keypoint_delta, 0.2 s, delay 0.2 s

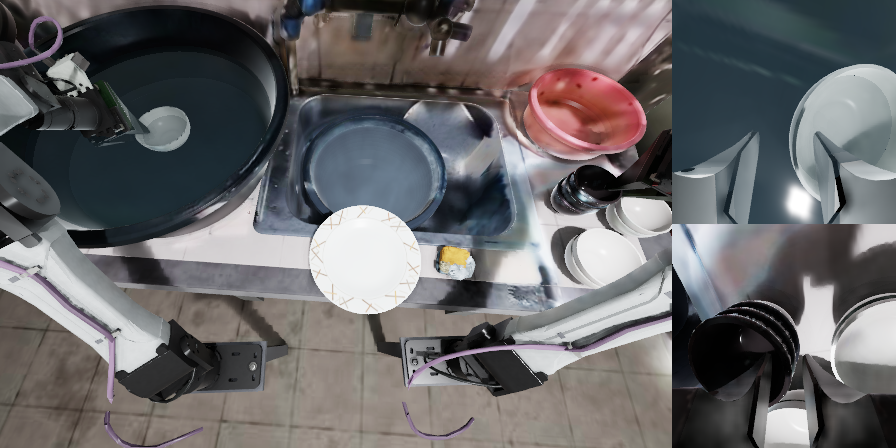R 563 451 273, -5 89 45, 90 23 -37, 25. L -457 498 437, 9 73 67, 93 -30 20, 45. Camera 752, 1 92 39, 100 -2 0

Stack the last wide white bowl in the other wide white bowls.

R501504500496499503505501501 L503500502457513491541486509
